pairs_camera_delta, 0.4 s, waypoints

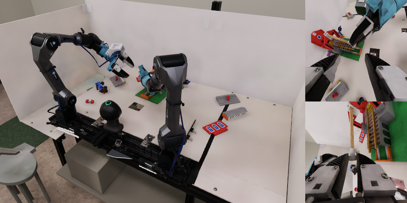R -53 -128 1170, -26 -26 93, 39 85 35, 22. L -127 -168 1160, 75 56 34, -27 74 -62, 69. Camera 840, 0 -82 -57

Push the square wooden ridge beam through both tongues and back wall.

R: position x=+28 y=-25 z=+8 rotation rx=+1.8 ry=+4.4 rz=+6.1 grip=-22 | L: position x=+0 y=+0 z=+1 rotation rx=-0.2 ry=-0.3 rz=-0.5 grip=+1
